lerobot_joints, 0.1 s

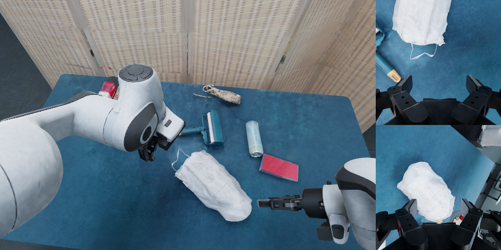R joints -9 -26 -22 -167 38 115 66, 279 -238 185, 7 74 -66, -31 65 69, 70. L joints -13 -13 -5 -145 -6 131 56, 409 105 210, -3 -5 -100, -90 43 1, 85. Camera 116 -18 853, 52 6 -85, 11 -99 0
{"right_j1.pos": -9.0, "right_j2.pos": -26.2, "right_j3.pos": -22.4, "right_j4.pos": -167.1, "right_j5.pos": 38.5, "right_j6.pos": 115.4, "right_j7.pos": 65.5, "right_grip.pos": 82, "left_j1.pos": -12.8, "left_j2.pos": -12.9, "left_j3.pos": -5.5, "left_j4.pos": -145.1, "left_j5.pos": -5.6, "left_j6.pos": 131.1, "left_j7.pos": 56.2, "left_grip.pos": 100}

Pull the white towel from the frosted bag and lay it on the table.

{"right_j1.pos": -10.4, "right_j2.pos": -22.3, "right_j3.pos": -26.8, "right_j4.pos": -170.8, "right_j5.pos": 46.1, "right_j6.pos": 117.3, "right_j7.pos": 65.5, "right_grip.pos": 82, "left_j1.pos": -14.3, "left_j2.pos": -5.8, "left_j3.pos": -6.1, "left_j4.pos": -140.9, "left_j5.pos": -7.4, "left_j6.pos": 133.3, "left_j7.pos": 60.0, "left_grip.pos": 100}
